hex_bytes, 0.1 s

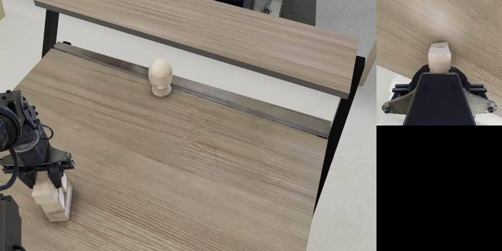R -214 509 312, 0 100 -1, 100 0 8, 29. Camera 590, 0 77 63, 100 0 0

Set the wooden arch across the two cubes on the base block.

7FE8037EF800800800FFF
